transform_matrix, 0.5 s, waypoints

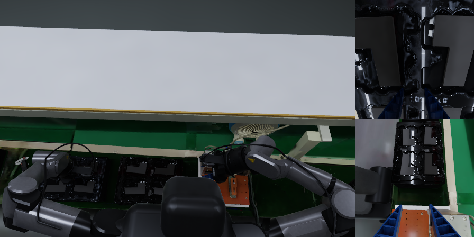R 251 -101 345, -6 58 -81, 100 4 -4, 39. L 256 522 104, 0 0 -100, -100 0 0, 28. Camera 8 10 1363, 42 1 -91, 5 -100 1
right matrix: -0.012 0.998 -0.058 0.251 0.811 0.044 0.583 -0.101 0.585 -0.040 -0.810 0.345; gripper: 0.039
left matrix: -0.001 -1.000 0.000 0.256 -1.000 0.001 -0.002 0.522 0.002 0.000 -1.000 0.104; gripper: 0.028

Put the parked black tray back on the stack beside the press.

right matrix: -0.011 0.998 -0.057 0.251 0.811 0.042 0.583 -0.100 0.585 -0.040 -0.810 0.345
left matrix: 0.000 -1.000 -0.003 0.254 -1.000 0.000 -0.003 0.522 0.003 0.003 -1.000 0.090; gripper: 0.029
